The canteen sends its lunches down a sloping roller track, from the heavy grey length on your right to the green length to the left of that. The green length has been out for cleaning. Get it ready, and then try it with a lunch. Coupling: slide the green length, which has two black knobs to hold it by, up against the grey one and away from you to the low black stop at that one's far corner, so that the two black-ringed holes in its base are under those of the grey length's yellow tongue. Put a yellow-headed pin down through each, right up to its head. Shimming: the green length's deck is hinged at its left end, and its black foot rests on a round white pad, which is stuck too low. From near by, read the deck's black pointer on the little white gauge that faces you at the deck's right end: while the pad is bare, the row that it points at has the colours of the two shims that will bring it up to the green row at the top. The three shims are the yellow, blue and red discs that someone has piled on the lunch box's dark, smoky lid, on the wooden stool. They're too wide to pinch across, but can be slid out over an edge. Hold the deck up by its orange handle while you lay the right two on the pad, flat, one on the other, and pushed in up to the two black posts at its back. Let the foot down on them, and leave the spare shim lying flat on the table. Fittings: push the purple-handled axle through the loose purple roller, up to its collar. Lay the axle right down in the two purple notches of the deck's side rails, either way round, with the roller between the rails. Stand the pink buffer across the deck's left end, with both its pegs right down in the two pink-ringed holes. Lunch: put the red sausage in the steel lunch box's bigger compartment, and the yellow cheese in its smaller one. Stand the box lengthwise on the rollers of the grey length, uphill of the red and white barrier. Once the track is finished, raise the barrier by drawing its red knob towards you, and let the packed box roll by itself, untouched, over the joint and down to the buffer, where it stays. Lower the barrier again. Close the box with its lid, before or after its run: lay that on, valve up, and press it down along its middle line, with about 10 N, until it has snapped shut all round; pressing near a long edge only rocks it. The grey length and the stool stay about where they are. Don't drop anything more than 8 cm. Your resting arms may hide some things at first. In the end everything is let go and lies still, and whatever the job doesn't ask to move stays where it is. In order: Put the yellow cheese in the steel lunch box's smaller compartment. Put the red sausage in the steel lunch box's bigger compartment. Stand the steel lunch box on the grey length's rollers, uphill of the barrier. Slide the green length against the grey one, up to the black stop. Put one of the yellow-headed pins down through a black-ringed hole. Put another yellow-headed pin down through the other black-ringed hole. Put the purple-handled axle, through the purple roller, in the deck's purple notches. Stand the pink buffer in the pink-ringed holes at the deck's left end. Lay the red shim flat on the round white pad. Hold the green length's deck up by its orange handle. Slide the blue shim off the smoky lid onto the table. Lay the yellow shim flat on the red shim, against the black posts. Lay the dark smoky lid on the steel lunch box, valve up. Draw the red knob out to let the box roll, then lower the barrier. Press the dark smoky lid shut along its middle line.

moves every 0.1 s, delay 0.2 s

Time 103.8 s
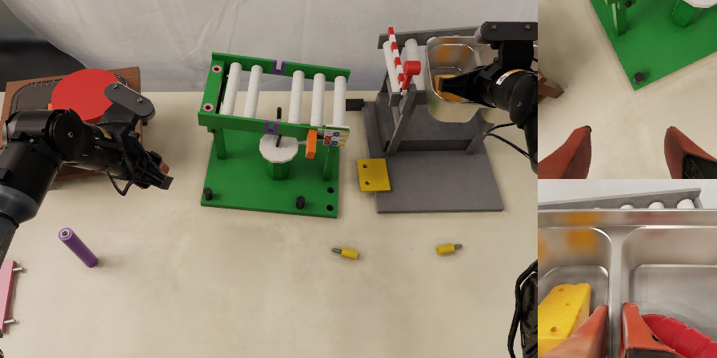C559 R589645383506563577600496495011 L454656345526588540584500445049

R492494558507493497490
R493490536507495497490
R496481515506497498490
R499482502504499499490
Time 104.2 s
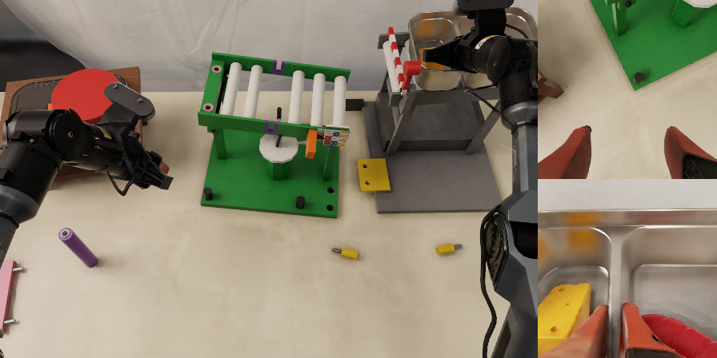C559 R586650404502561579600494502011 L454656345526588540584500445049

R500473498506500499490
R501472497506500499490
R501472498506500499490
R501473498506500499490
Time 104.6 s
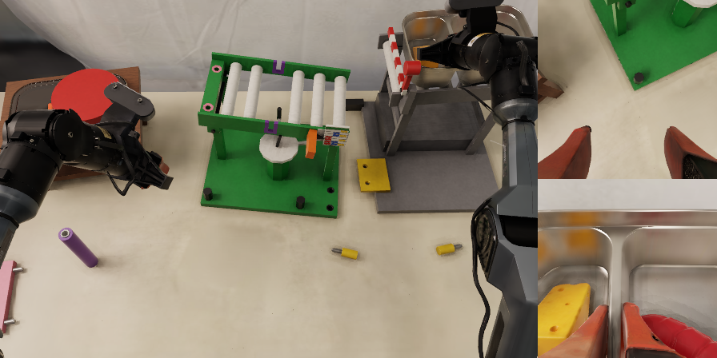C559 R585652407501562578600493504011 L454656345526588540584500445049

R501476498505500499490
R501482498504500500490
R501490499
R501498500
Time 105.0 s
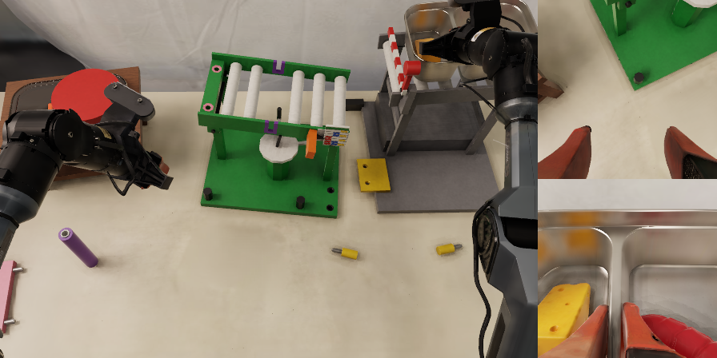C559 R585647407501559581600493504011 L454656345526588540584500445049

R502502501
R502503501
R501503500
R500502501
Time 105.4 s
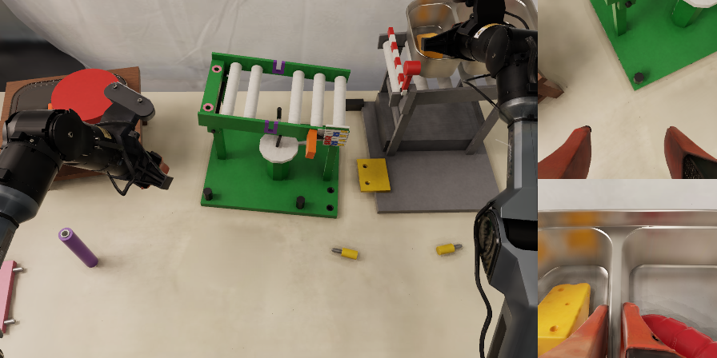C559 R585645406501558582600493504011 L454656345526588540584500445049

R500503501
R500502500
R500502500
R500502501
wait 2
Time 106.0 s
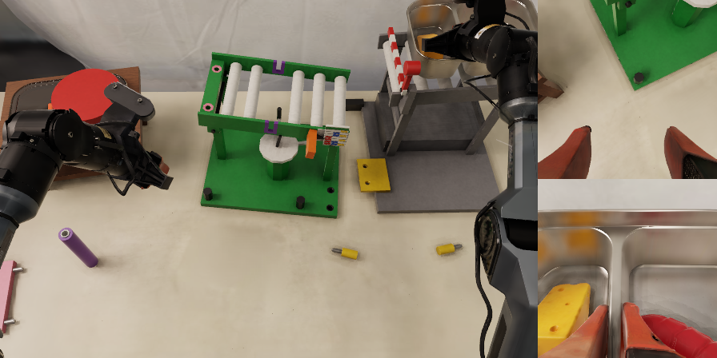C559 R586645406501558581600493504011 L454656345526588540584500445049

hold
R501506501499500500490
R501511502498500500490
R501515502
R501515501497501500490
R501514501
R501511500498501500490
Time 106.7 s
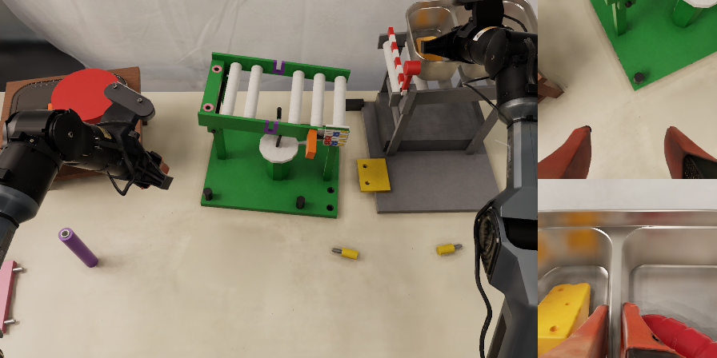C559 R586648407501559581600493504011 L454656345526588540584500445049

R501509500
R501509500498500500490
R501509501498500499490
R501508501
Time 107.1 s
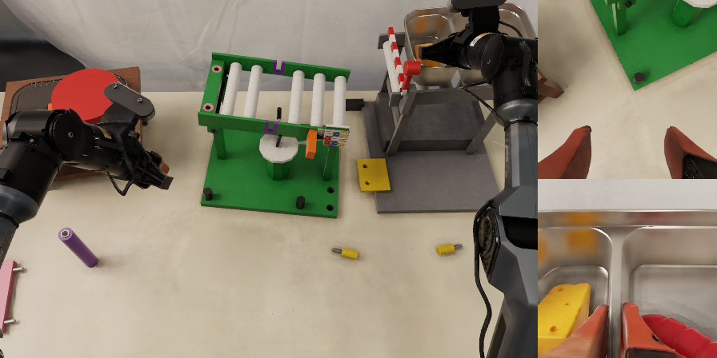C559 R586651407501561579600493504011 L454656345526588540584500445049

R501507500
R501506500
R501506500
R501506499
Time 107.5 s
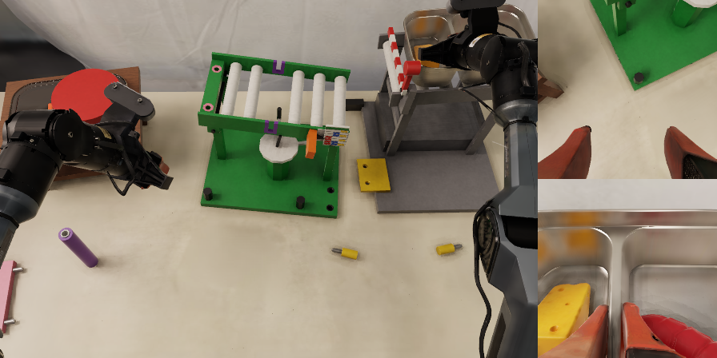C559 R586652407501561579600493504011 L454656345526588540584500445049

R500506499
R500506499
R501506499
R500506499
R500505499
R500505499
R500505499
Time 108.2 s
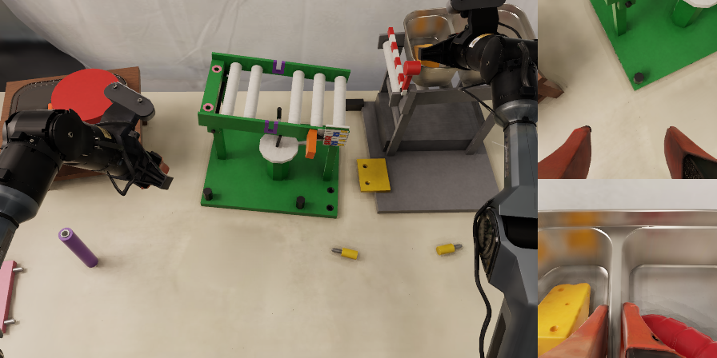C559 R586652407501560580600493503011 L454656345526588540584500445049

R500505499
R500504500
R500504500
R500504500
R500504499
R500503500
R500503500
R500503499
R500503499
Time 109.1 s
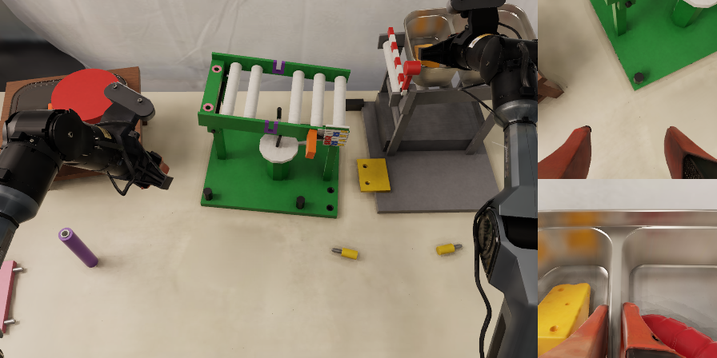C559 R586652407502560580600493503011 L454656345526588540584500445049

R500503500
R500503500
R500502499
R500502500
R500502500
R500502499499500500514 L503514502509498503500
R500502500499500500514 L506528505518495505500
R499490486499500501510 L509537507524496505500
R497476472 L510536509527497504500
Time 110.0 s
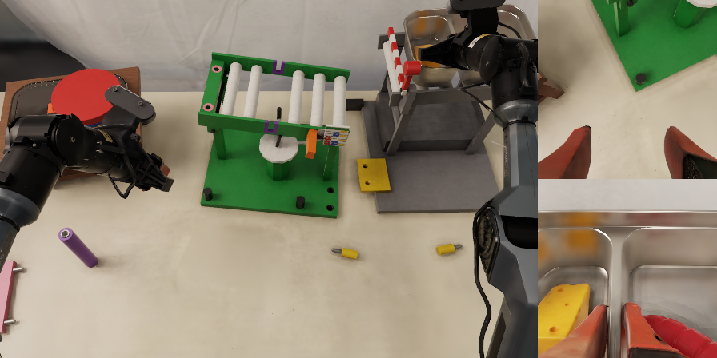C559 R586652407502561579600492504018 L454659345524587543585503447049

R497471456502502506500 L511533510528500500500
R497464447507504509500 L513532510527503497500
R490474444511505514500 L514531509525506492500
R482489447513506517500 L516532508522507489500
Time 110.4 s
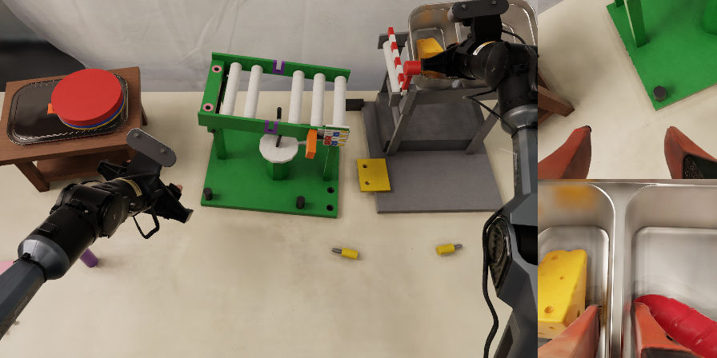C559 R586650397502564577600493504023 L456674347518574565586521453049

R469516458510505518508 L517535506517509484500
R459530468508503517508 L516535506514509481500
R452533475508503515508 L515534505510509474500
R450528478510503514505 L516534503508510470500
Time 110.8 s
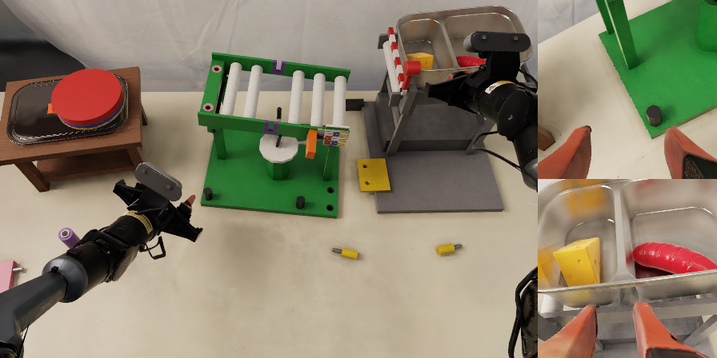C559 R580650380497557582600507499029 L460687349530556578585522452049

R452524479510504512506 L512520501505507477500
R454523478509505511500 L508506498503504487500
R455524478508505509506 L505497497502502494500
R456525478508505507505 L502497497501501497500
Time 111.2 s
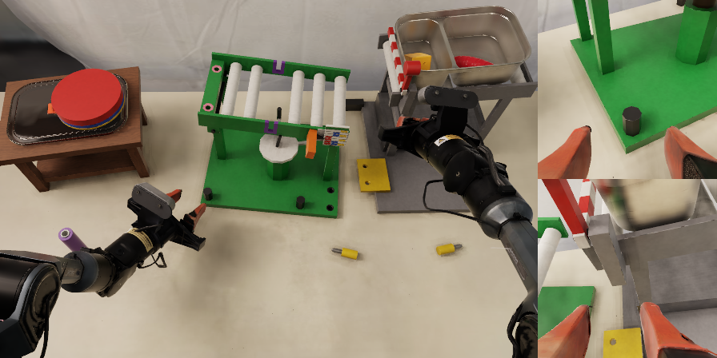C559 R562665370490554584598519500037 L464698351548540578584504446049

R456526478507505504507 L501499497
R457528477507505502505 L501500497
R458532477506504499506 L501500497
R459535477506504496500 L501501498
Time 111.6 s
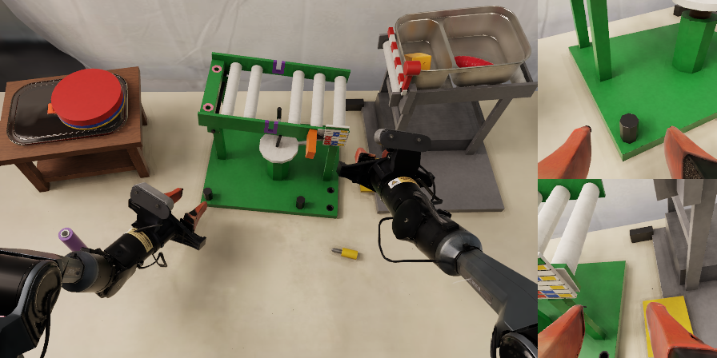C559 R545676361488549586597522500045 L464697351549537579584502446049

R459534477507504493500
R460534477508504492500
R461533476509504489500
R460533475511503487500
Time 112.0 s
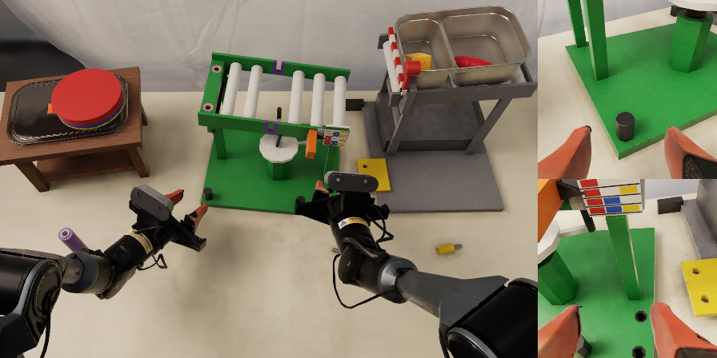C559 R529690352491546588599515503050 L464697350550537578584502445049

R476518485509503492500
R492502495507504498500
R503492503505505501500
R505490504505505502500
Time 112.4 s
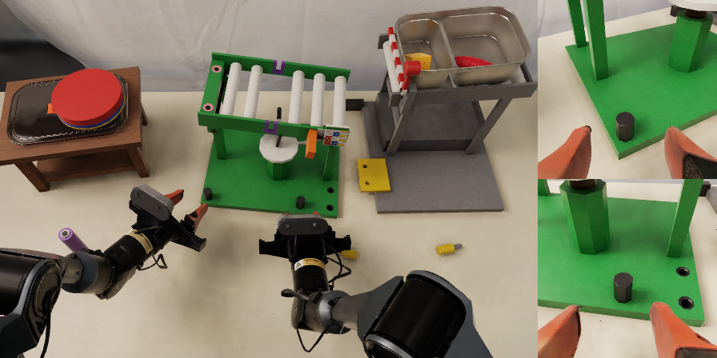C559 R516702344495541591600500506050 L464697350550537578584502445049

R504492503504504502500
R504493502503503502500
R503494502502503502500
R502496501502502502500
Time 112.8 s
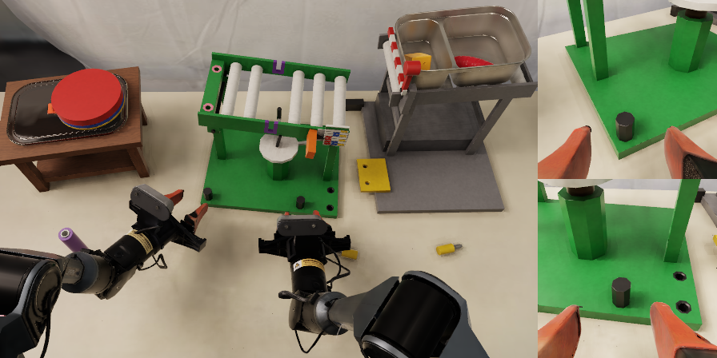C559 R517701344497538592600500504050 L464697350550537578584502445049

R501497501
R500498501
hold
hold
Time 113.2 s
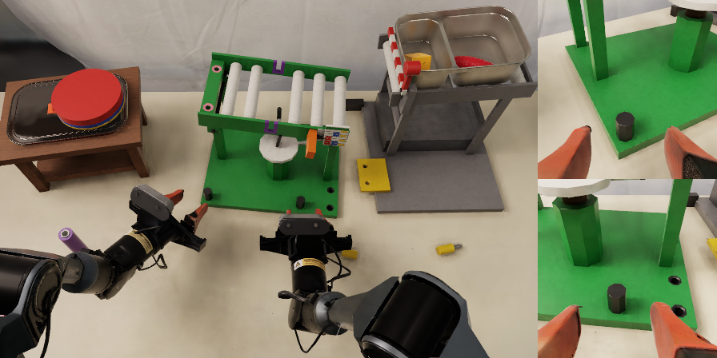C559 R518700345498537593600501501050 L464697350550537578584502445049

hold
R499507510500500500492 L505507508500500500493
R499513518500500500492 L508513515500500500493
R500515521 L510514519
R501514520500499500492 L511510519502499500492
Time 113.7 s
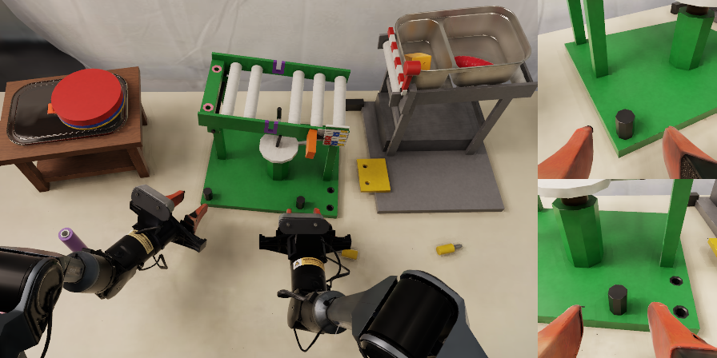C559 R517701346498536593600502501045 L465699351550538578584501446045

R500512517500499500492 L510507517502499500492
R500510514 L509504515
R500508512 L508502513
R501506508 L506500509
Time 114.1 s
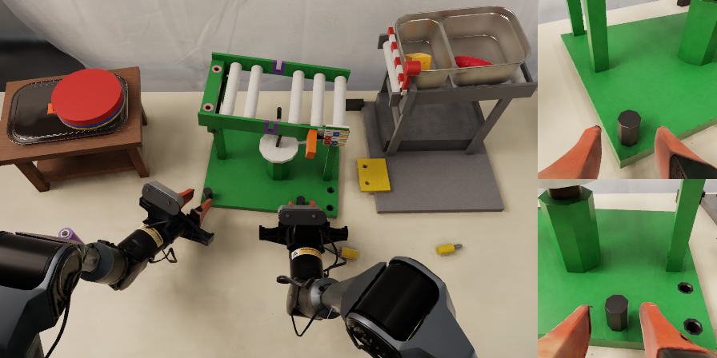C559 R517705352499536593600502501035 L467704356550538578584500446036

R501506507 L505501508
R500507507 L505502508
R500508508 L506502509
R500508508 L507502509
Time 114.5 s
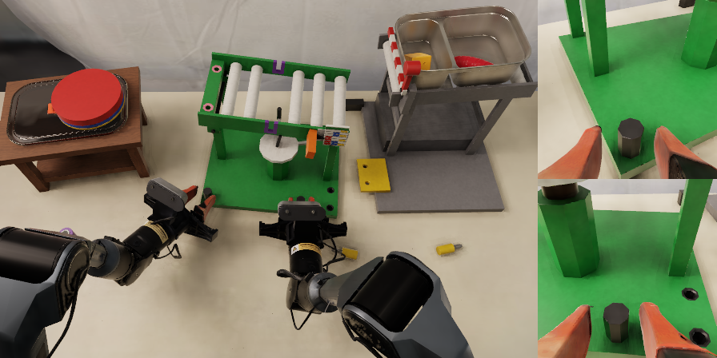C559 R517706355499535594600502501035 L468705359550537578584500446035

R501507507 L506501508
R500506504 L504500506
R500506502 L502500504
R500505501498499499485 L502499503500500502485
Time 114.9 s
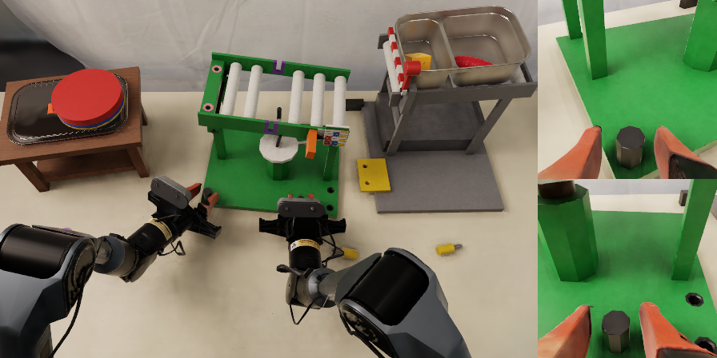C559 R517707357499534594600502501035 L470706361550537579584500446035

R500505500498499499485 L502499503500500501485
R500505500498499499493 L501499502500500501492
R500505500 L501498501
R500504501
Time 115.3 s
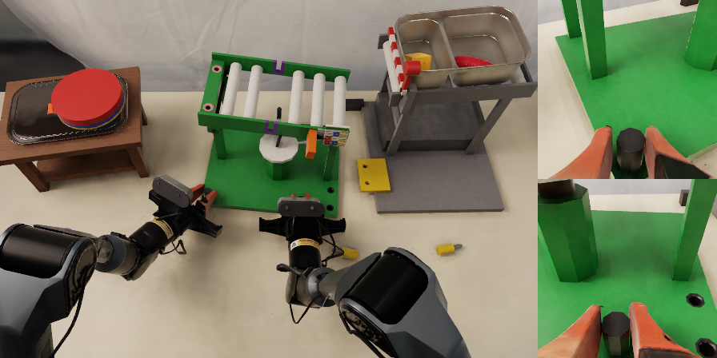C559 R517707357499535594600502501021 L470707361549537578584501446021

R501502501
R500501500499500500492 L500498501501500500493
R500500500500500500492 L500498501501500500493
hold
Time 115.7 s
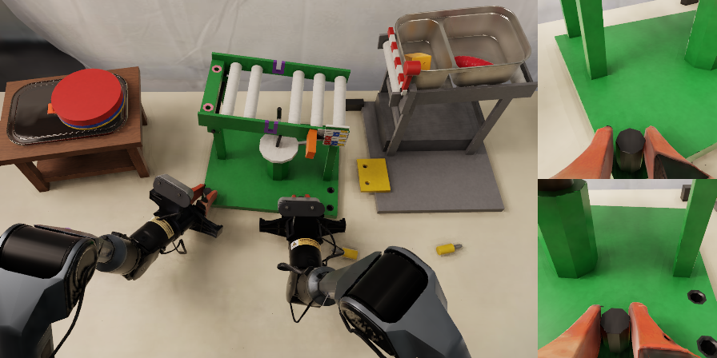C559 R517708357498536593600502501019 L470707361549538578584501446020

hold
hold
R500500500500500500506 L500499501501500500506
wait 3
R504499506500498500500 L504498503501498500500
R509498513500495500500 L508497505501496500500
R513498518500494500500 L511497508500494500500
R515498520500493499500 L514496509500493500500
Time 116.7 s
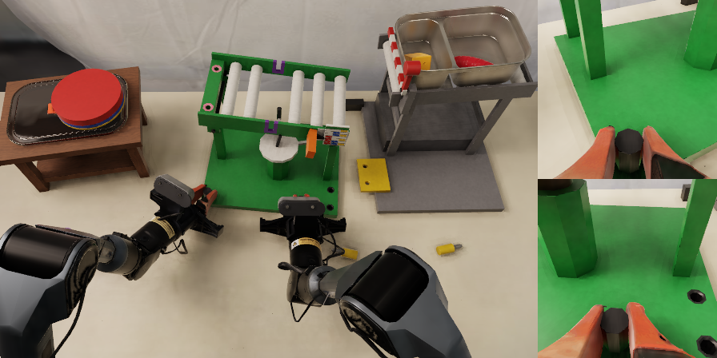C559 R517708358497536593600502502017 L470707361548538579585501447018

R516497519500493499500 L515496508501494499500
R516497518501493499500 L515496508501494499500
R521501513501496499500 L519499508501497499500
R525504508501500500500 L525502508501500500500
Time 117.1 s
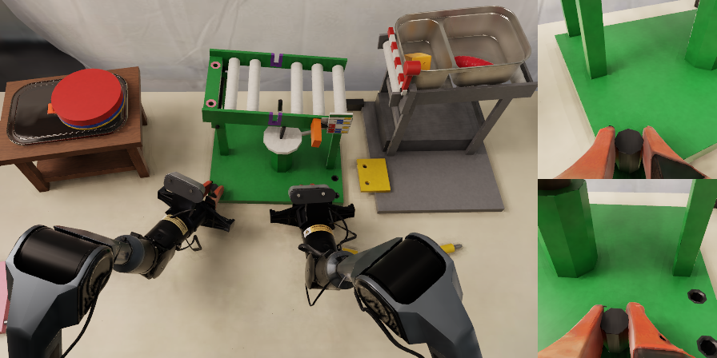C559 R521708364490537592599503510017 L474707364541539582589501455018

R522504504 L522502506
R519504500 L519502503
R516504497 L515502501
R515505496 L515502500
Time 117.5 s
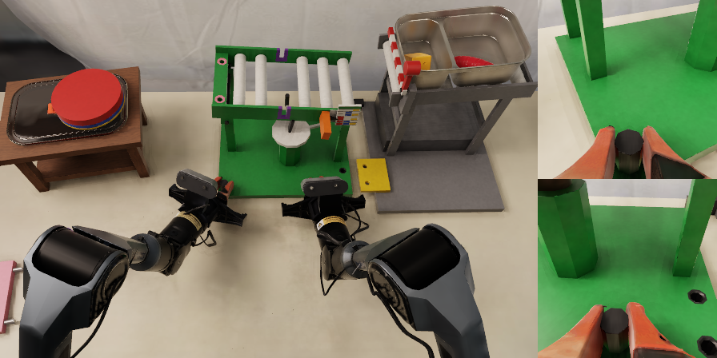C559 R526708368487536592599503513017 L479707366539537584590501457018

R516505496 L515502499
R516504496 L516502499
R516504496 L516502499
R517505496 L516502499500503500500
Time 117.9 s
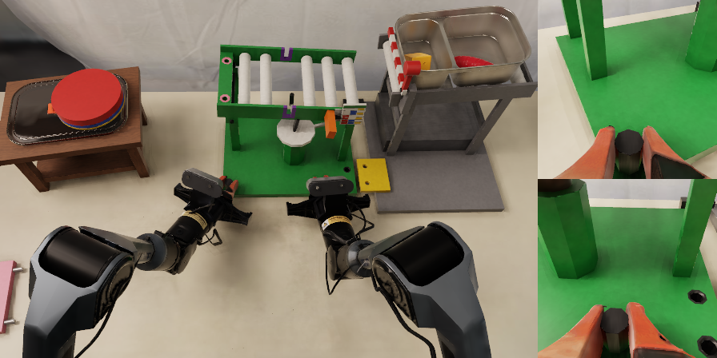C559 R528708369487535593599503513017 L481707367539537584591501458018

R519504498 L518501501500503500500
R521502500 L520499503
R522501501 L522498504
R522500502 L522497505
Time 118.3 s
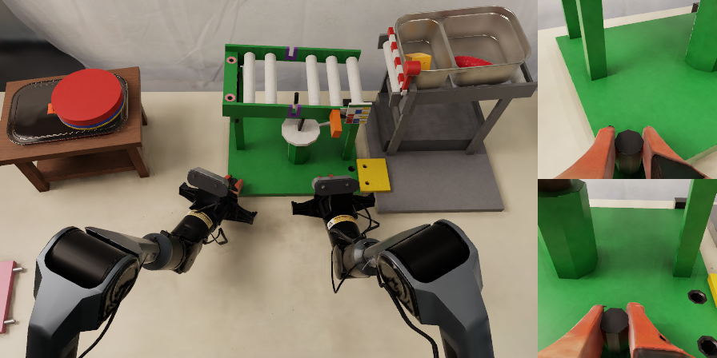C559 R531708369486535593599503513017 L484707368539537584591501458018

R522500502 L522498504
R523500501499503498500 L522497504501503500500
R524500501499503498500 L522497502502504500500
R524500501500504498500 L523497501502504499500
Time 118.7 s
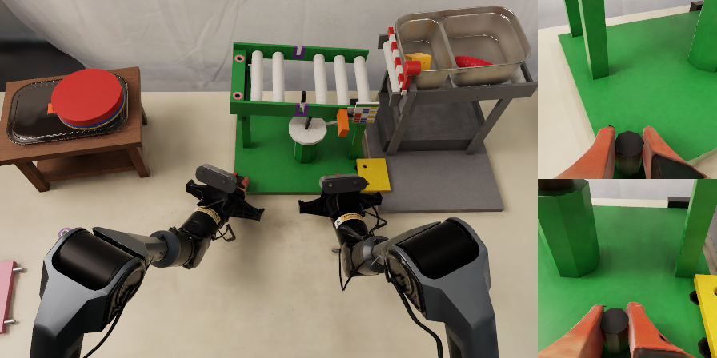C559 R534708370485536592599503514017 L487707369538539584591501458018

R521500501500504499500 L520497500502504499500
R521500501500502499500 L519497497501502500500
R521500500500501499500 L520497495501501500500
R522500500 L521497495
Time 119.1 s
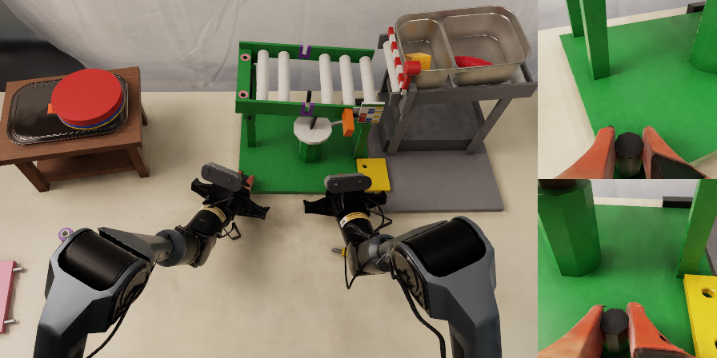C559 R536709370485536592599503515018 L489707370538538584591501458018

R523500500500502499500 L522498493501502499500
R524500501500502499500 L523498491501502499500
R524500500 L523498491
R524500501500504499500 L522497492501504500500
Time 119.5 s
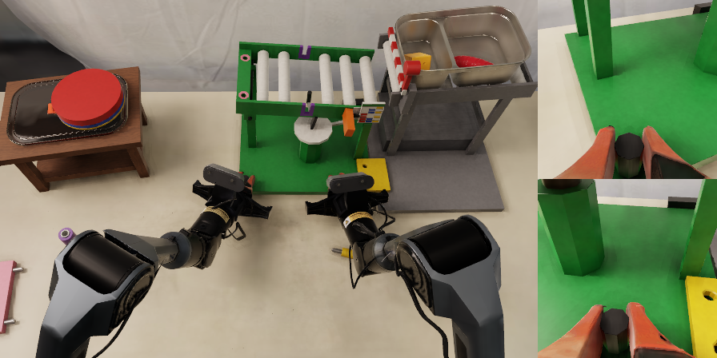C559 R536709370481536591598503519018 L489707370534539586593501463018

R522500501500505499500 L521497494501505500500
R522500501500505499500 L521498494502505500500
R522500501500505499500 L520497494502505500500
R522500501500506499500 L520497494502506500500
